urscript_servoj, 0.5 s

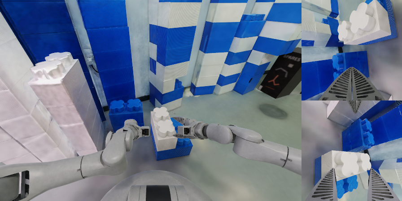R joints -37 -67 -48 -122 -12 -24 19, 543 -124 447, 64 42 -64, 71 0 71, 99. L joints 24 46 73 -129 49 74 -37, 547 121 459, 76 -3 -64, -64 0 -76, 0. Base. Camera 45 26 1052, 78 0 -62, 0 -100 0
servoj([-0.6376, -1.1637, -0.8390, -2.1301, -0.2055, -0.4226, 0.3243]) # right
rq_move(45) # right
servoj([0.4155, 0.8030, 1.2790, -2.2429, 0.8550, 1.2975, -0.6405]) # left
rq_move(255) # left
set_base([0.000, 0.000, 0.0000])

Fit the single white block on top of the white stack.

rq_move(43) # right
set_base([0.015, -0.020, 0.0049])
